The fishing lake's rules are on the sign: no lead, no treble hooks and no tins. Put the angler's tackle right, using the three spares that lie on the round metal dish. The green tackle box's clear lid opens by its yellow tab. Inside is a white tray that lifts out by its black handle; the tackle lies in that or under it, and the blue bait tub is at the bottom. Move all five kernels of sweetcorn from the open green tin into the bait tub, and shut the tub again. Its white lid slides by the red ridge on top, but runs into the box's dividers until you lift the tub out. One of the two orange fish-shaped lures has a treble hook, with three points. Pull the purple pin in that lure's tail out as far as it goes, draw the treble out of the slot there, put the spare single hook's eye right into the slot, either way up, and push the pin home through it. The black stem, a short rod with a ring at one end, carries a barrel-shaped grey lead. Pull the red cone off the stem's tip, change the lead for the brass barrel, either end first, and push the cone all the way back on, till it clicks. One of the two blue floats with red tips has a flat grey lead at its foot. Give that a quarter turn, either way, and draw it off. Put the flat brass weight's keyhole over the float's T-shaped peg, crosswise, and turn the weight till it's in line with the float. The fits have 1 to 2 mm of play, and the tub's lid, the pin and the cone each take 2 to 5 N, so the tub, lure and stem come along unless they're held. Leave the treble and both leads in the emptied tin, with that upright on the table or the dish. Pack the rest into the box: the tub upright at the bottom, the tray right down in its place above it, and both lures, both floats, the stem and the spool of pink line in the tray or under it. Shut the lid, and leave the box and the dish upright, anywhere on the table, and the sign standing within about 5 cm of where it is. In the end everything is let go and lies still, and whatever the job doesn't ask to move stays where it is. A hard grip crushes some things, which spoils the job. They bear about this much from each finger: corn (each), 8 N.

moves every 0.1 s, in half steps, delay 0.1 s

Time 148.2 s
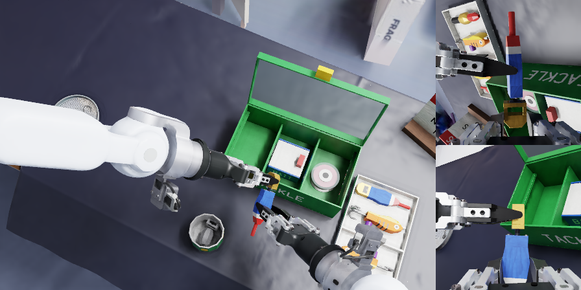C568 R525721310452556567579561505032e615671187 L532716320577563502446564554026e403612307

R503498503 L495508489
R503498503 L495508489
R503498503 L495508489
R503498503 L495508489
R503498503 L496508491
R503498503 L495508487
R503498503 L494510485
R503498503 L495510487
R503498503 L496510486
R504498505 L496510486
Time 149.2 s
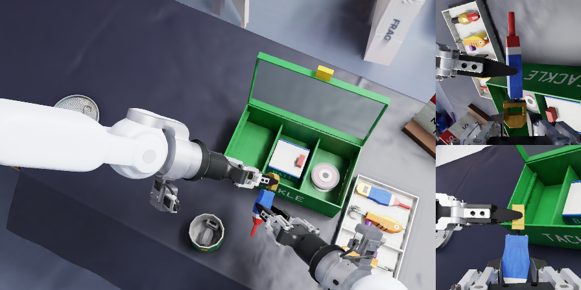C568 R525721310452557567579561505032e615671187 L531716320577563503446564554026e402613307

R504498505 L495508489
R504496505 L495508489
R504496505 L495508489
R504496505 L495508489
R504496505 L495508489
R503498503 L496510486
R503498503 L496510484
R504496505 L494510485
R504496505 L494510485
R504496505 L496510484
R504496505 L496510484
R504496505 L496510486
R504496505 L496510486
R504496505 L496510486
R504496505 L496508486
R504496505 L496510484
R504496505 L494512481
R504496505 L495512483
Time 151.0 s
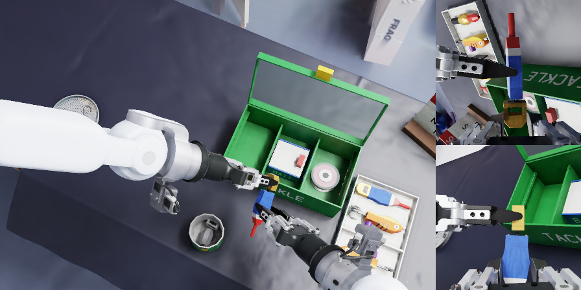C568 R525721310452557567579561505032e615671187 L531716320578563503445564554026e402613307

R504496505 L495510483
R504496505 L495510483
R504496505 L495510483
R504496505 L495510483
R504496505 L495510483
R504496505 L495510483
R504496505 L495510483
R504496505 L495510483495504498490
R504496505 L496510484493508494490
R503498503 L496508491494506492490
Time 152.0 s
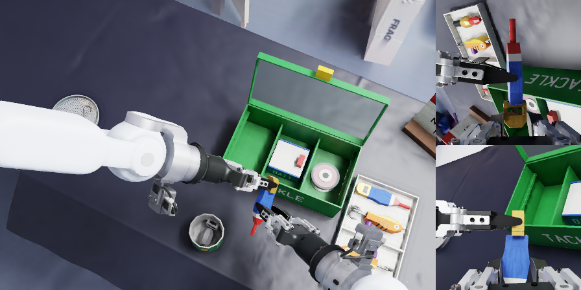C568 R525721310452557567579561505032e615671187 L531717319579561500448566554026e402614307

R503498503 L495508493494506492490
R503498503 L496508495493506490490
R503498503 L496508495493506490490
R503498503 L496508495496504495490
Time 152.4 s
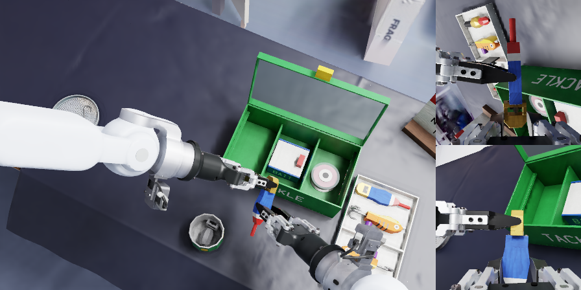C568 R525721310452557567579561505032e615671187 L531717318584554496456572554026e400617308

R503498503 L496508495
R503498503 L496508495
R503498503 L496508495
R503498503 L496508495
R503498503 L496508495
R503498503 L496508495
R503498503 L496508495
R503498503 L496508495
R503498503 L496508495
R503498503506496508490 L497506497495506493490
R503498503510492518490 L499504498491510484490
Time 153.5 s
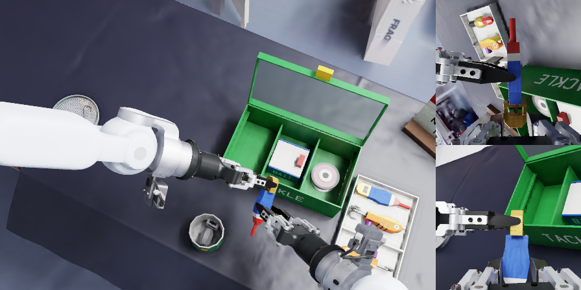C568 R526720310450554567578563507032e615671186 L531716319585552493459574554026e400620308

R503500501508488525490 L497508499489512479490
R503502501509488527490 L497508499490514476490
R502502499510488528490 L497510499487514475490
R502504499510486528490 L497512497487514475490
